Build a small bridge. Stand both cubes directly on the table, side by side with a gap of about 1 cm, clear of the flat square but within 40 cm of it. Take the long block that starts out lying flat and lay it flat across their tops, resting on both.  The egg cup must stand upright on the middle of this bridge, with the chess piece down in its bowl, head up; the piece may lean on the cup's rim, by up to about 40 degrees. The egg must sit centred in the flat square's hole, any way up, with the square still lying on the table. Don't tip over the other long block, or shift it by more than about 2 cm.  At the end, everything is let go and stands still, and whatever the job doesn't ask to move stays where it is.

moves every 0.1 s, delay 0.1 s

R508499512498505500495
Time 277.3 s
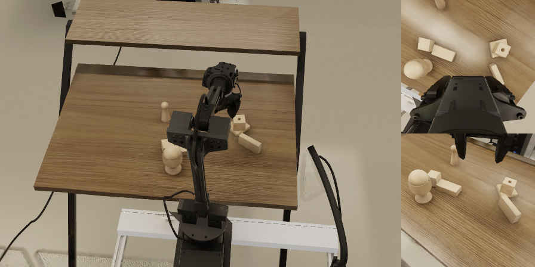C547 R512742481493599515410500457051

R518496525496509499495
R516498522496508499500
R517506521496508499500
R519512524495510499500
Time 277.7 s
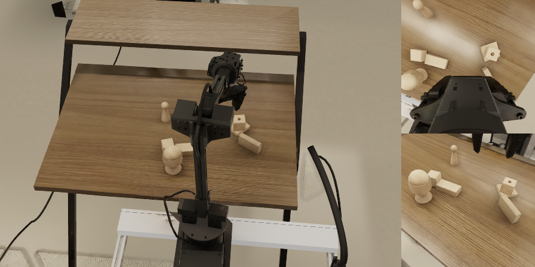C547 R517742490494599512405498468046

R518513521496508499500
R516520517495508499500
R516525518495510498500
R513522515496507498500
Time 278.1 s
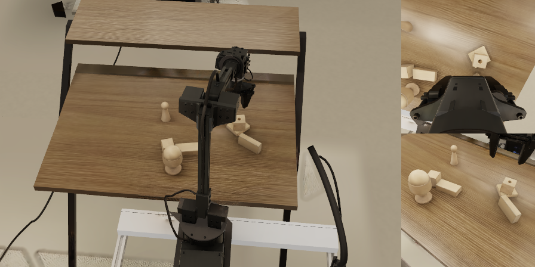C547 R522750497496600505402497483046

R510525510496507498500
R508526508497509498500
R507526507497507498500
R506517505498503498500
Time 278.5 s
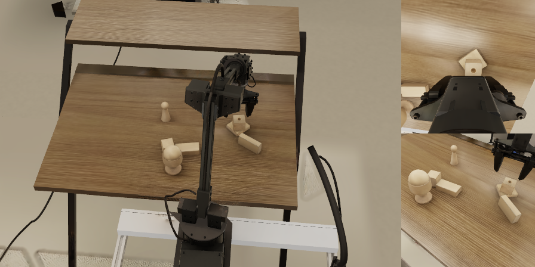C547 R525760500498600499400498496046

R504513503
R503512502
R502512501
R502511501
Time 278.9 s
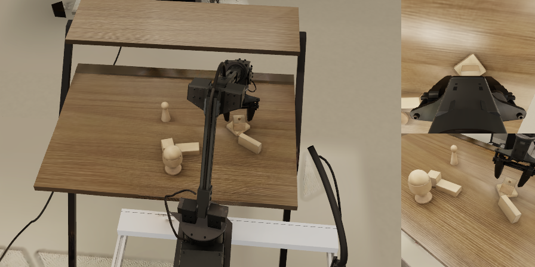C547 R525764502499600501400499497046

R502509500
R502509499
R501509499
R501509499
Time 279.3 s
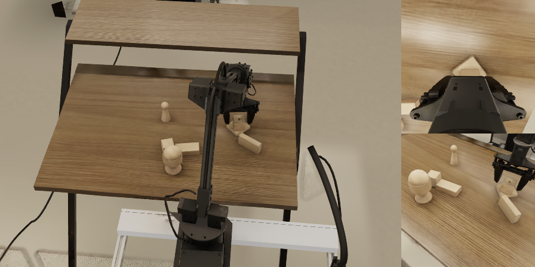C547 R526767502499600501400499497046

R501508499
R502504500
R502502500
hold
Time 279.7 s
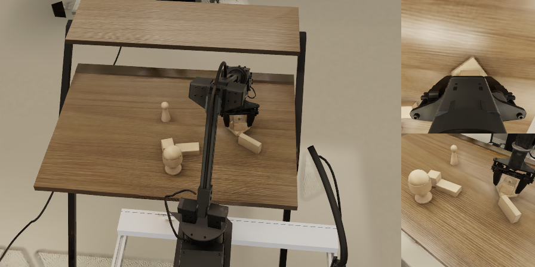C547 R526769502499600500400499497046

hold
hold
hold
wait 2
R500500501501500500474
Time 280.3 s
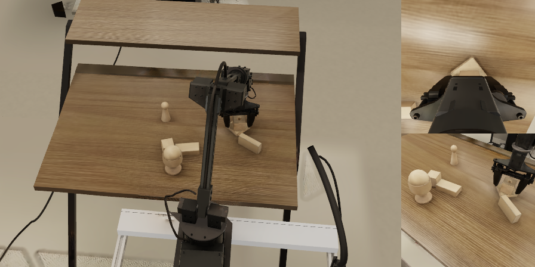C547 R526769502500600500400500496046

R500500500500500500474
R500500499500500500485
R500500499500500500490
R500500500500500500490
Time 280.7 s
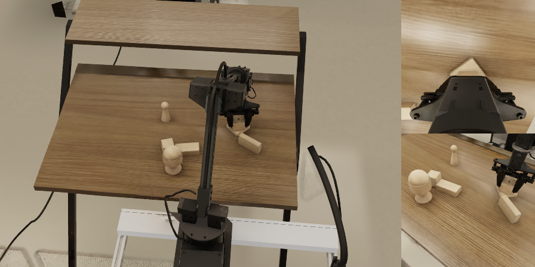C547 R526769502500600501400500496030

R500500499500500500490
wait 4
R499488501
R497476502500501501490
R482472500500499501490
R469468499502496500490
R460477499503494500490
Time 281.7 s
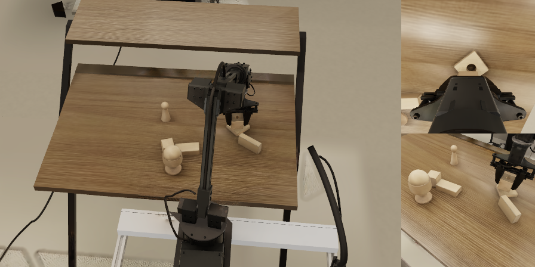C547 R522762500499600499400499496030

R457489498502494500490
R460497495501495500490
R461497496501495500490
R460496496502495500490
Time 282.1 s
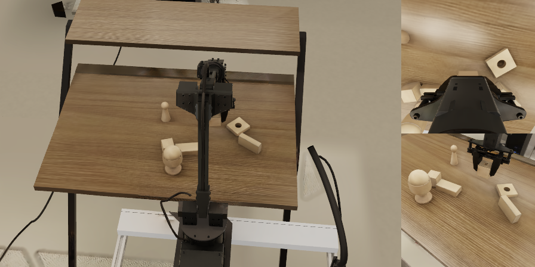C547 R507761498499600497400499491030

R462496497502495500490
R461496496502494500490
R461497496502494500490
R462497496502495500490
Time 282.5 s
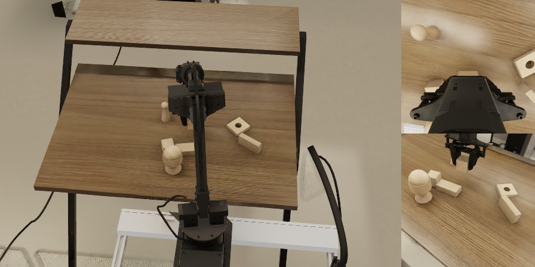C547 R491761495500600497401500485030

R465503496502495500490
R469508496502495500490
R474510496500495500490
R480508498500496500490
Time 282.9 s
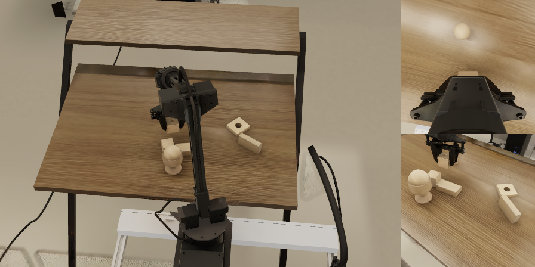C547 R481762494500600500402500480030

R489511500
R495512501
R498511500
R498509500
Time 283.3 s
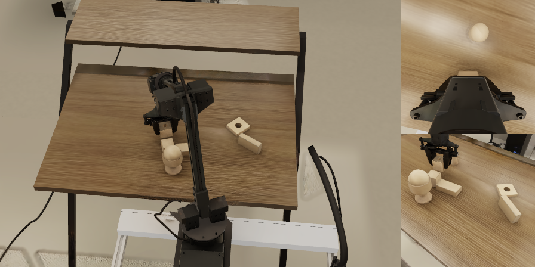C547 R479767494500600500402500478030

R498508500
R498508501
R498508501
R498507500
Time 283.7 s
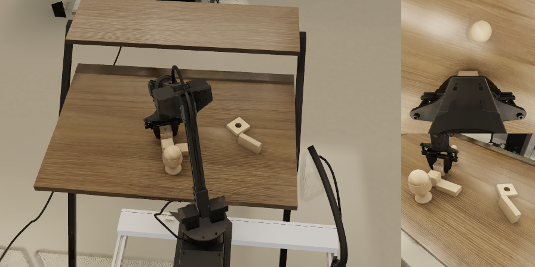C547 R479770494500600500402500479030

R498505500
R497502501
R497501501
R497500501
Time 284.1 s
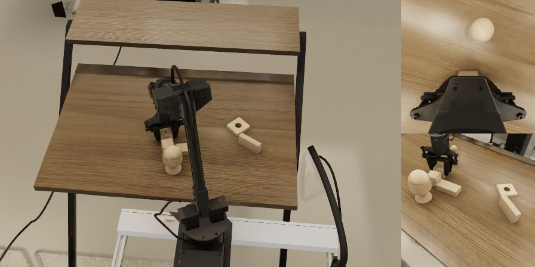C547 R479771493501600500402501479030

R497499501
R497500501
R498499501
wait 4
R500500501500500500521
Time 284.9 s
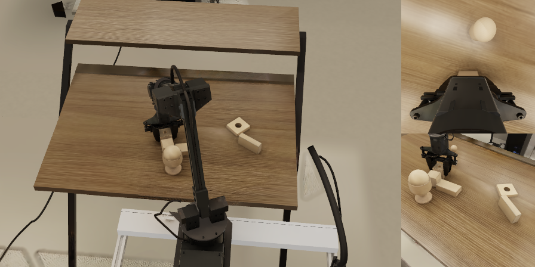C547 R479772493501600500402501478030

R500500500500500500521
R500500500500500501514
hold
hold
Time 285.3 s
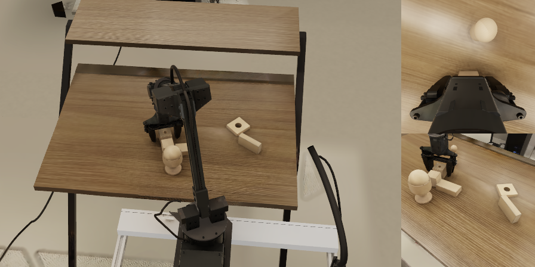C547 R479772493501600500402501478050

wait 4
R500479500
R499457501
R502450492502503500500
R503450484504506501500
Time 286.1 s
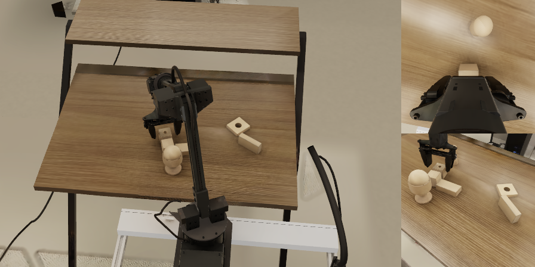C547 R479761492501600498402500479050

R506466473502506501500
R508480466501505500500
R507488467500504500500
R506494468501504501500
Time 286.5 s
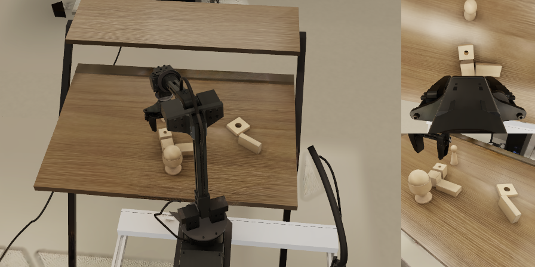C547 R481752482500600500401500488050

R506499470501504500500
R505502472500503500500
R503501479502502501500
R502499488
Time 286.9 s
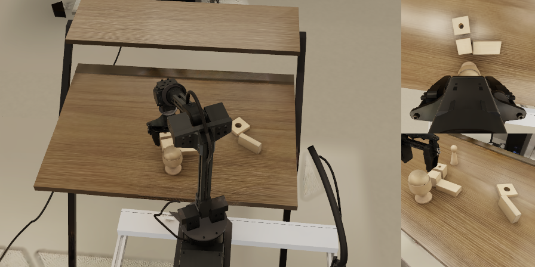C547 R484753470500600499400500493050

R500504496
R499509499
R500510498
R500509497
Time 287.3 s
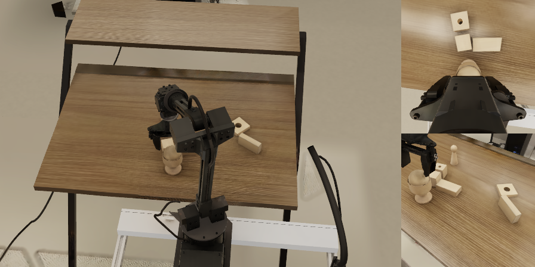C547 R484754470499600502400499493050

R500509498
R500509498
R500509498
R500508497
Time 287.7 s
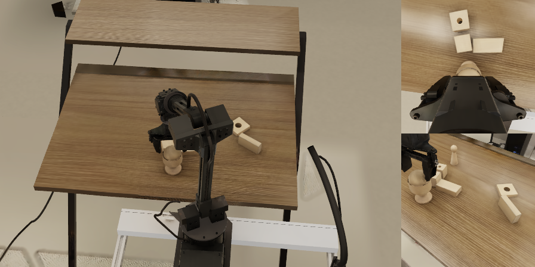C547 R484757470499600503400499493050

R500505497
R500503498
R500502498
R500502498
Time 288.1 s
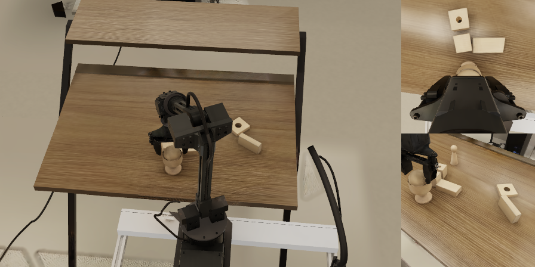C547 R484758470499600502400500493050

R500501498
hold
R500501499499500500480
R500501499499500500480
R500500500500500500489
R500500499500500500490
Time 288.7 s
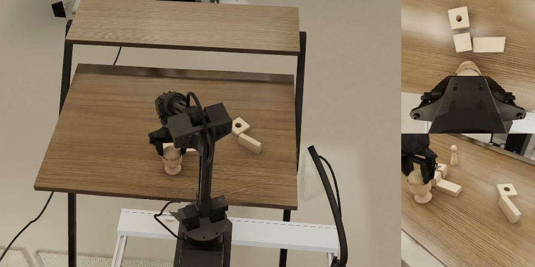C547 R484758470500600502400500493040

R500500499499500500490
R500500500500500500490
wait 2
R500488500
R500476501
R500468502
R499463507504500501490
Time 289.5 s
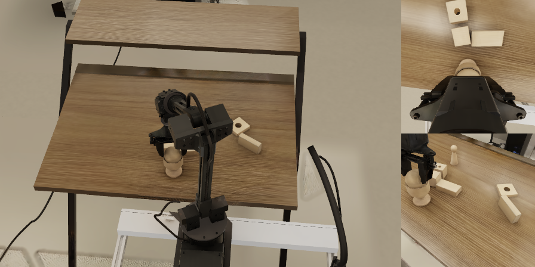C547 R484753468501600497400501493040

R511475514504503501490
R523485522504506501490
R531490525502508501490
R522493518501506500490
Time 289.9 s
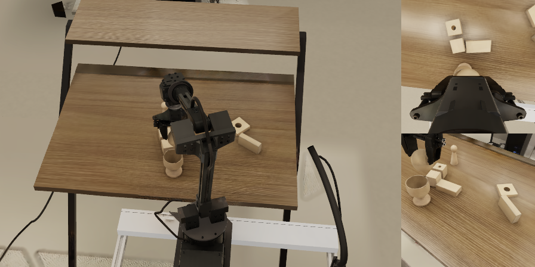C547 R490746475499600502400499498040

R522497517501506500490
R526498521501506500490
R532498525501508500490
R524499518500506500490
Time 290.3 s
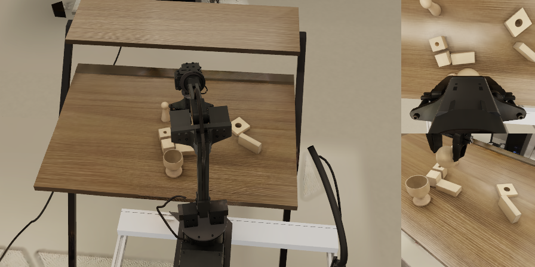C547 R499746482500600502400500505040

R524499517500506500490
R528498521500506500490
R533498525501508500490
R524499517500506500490
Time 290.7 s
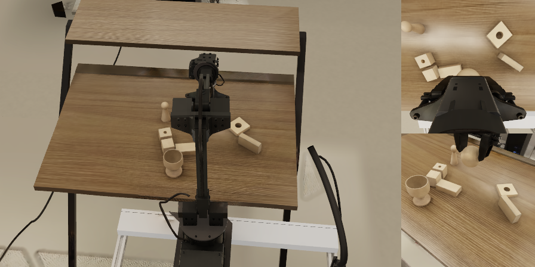C547 R509746490500600502401500513040

R525501516500505500490
R528502521501505500490
R533503524501508500490
R524502515500506500490
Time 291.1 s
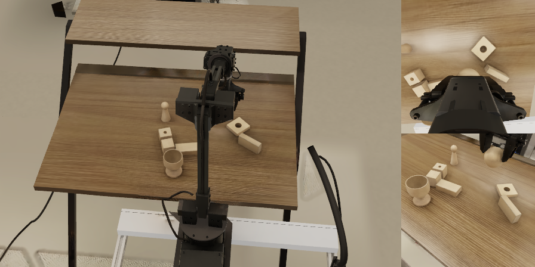C547 R518747498501600502402500520040

R519512512500505500490
R517521512500505500490
R517522512500505500490
R516517510501505500490
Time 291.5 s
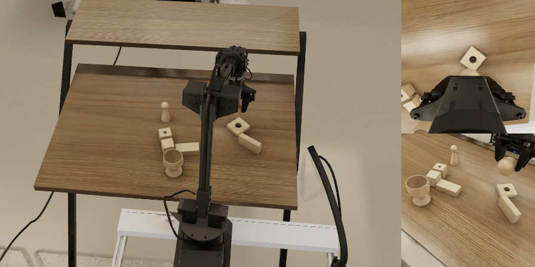C547 R524755501500600499403500525040

R511514507502503499490
R506513504
R503512502
R503508501
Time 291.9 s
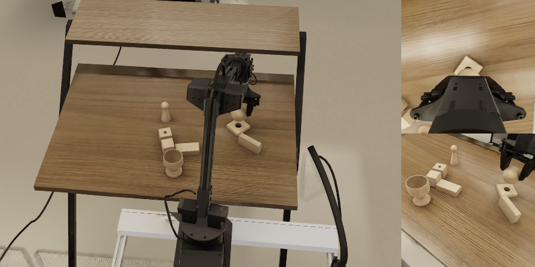C547 R526760504501600502404500527040

R502508500
R502507501
R502507501
R502506500
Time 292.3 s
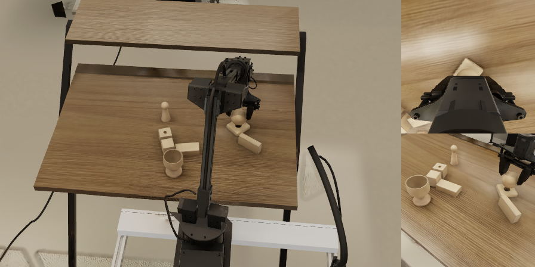C547 R526763504501600502404501527040

R502506500
R502503500
R502501500
hold
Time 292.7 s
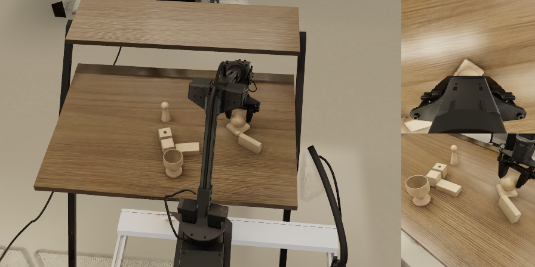C547 R526765503501600502404501527040

R502499501
R502499501
R502499501
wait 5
R499500500500500501514
R500500500500500500507
hold
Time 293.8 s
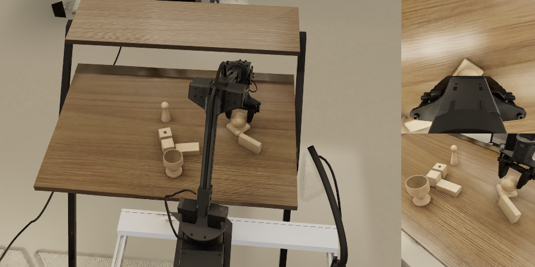C547 R527765504501600502404500528047

hold
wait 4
R500482500
R499463501
R492469497501508500500
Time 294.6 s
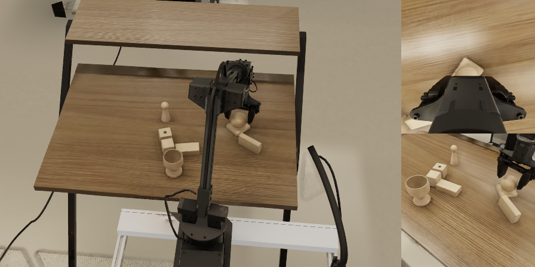C547 R526761503500600498404500528047

R486479494503515499500
R481491488501516500500
R476496486500516501500
R475497486500516500500
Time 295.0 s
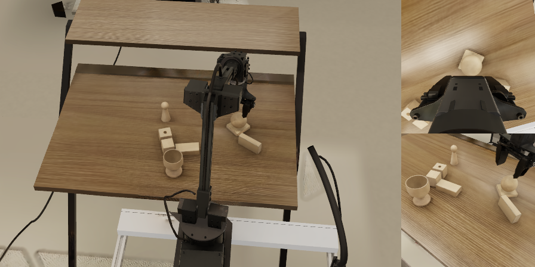C547 R521756499500600500414500552047

R477497488501516500500
R477497487501515500500
R477498487501515500500
R477497487501516500500
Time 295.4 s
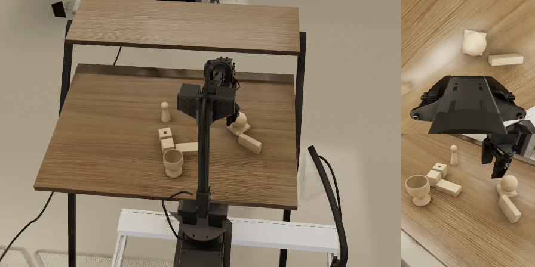C547 R513756494501600500432500573047

R477497487500516500500
R477500487501515500500
R477502487501516500500
R478506487500516501500
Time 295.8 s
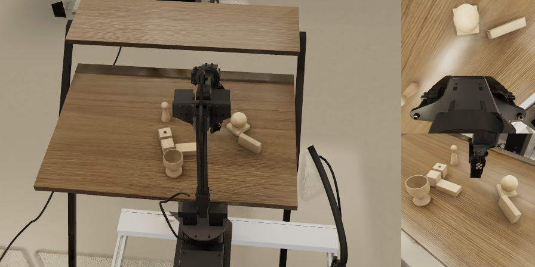C547 R505757489501600499454501589047

R479508488501515500500
R482512489500515500500
R482514490500515501500
R488517493500516500500
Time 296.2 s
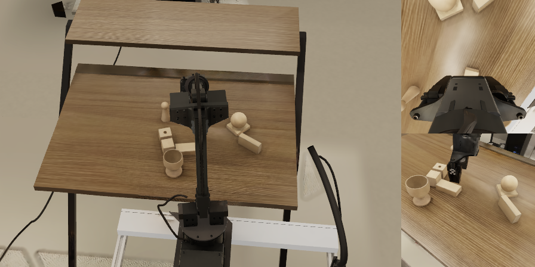C547 R498762485501600501481499598047

R492518494500513500500
R495514495499509500500
R497514495498503500500
R498512498
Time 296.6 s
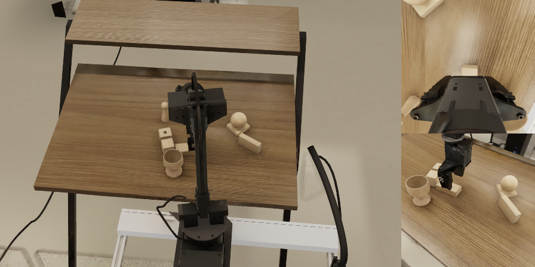C547 R497767485501600502493498600047

R498511498
R498509498
R499509498
R499509497
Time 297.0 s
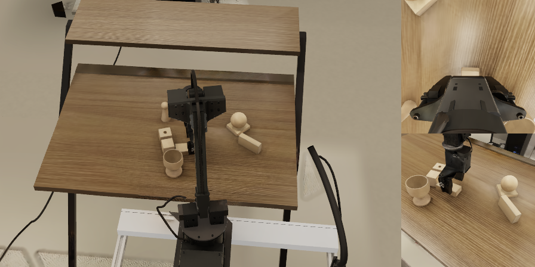C547 R497770485501600502492498600047

R499509497
R498506498
R498503498
R498502498
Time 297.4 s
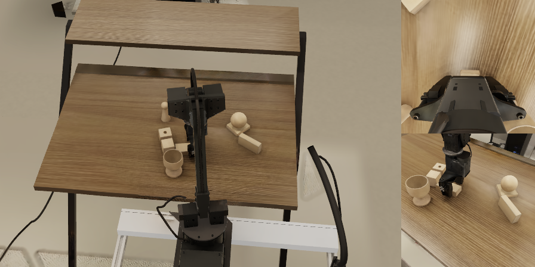C547 R497772485501600501492499600047

R499501498
R499501498
R499501498
hold
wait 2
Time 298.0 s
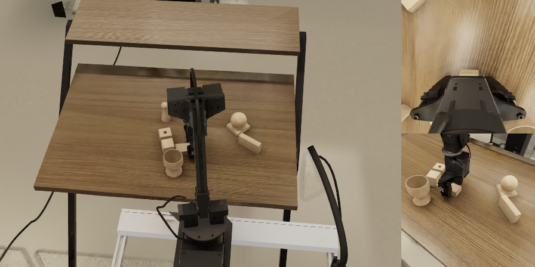C547 R497773484501600501492499600047

hold
R500500500500500500472
R500500500500501500472
R500500500500500500484
R500500500500500500491
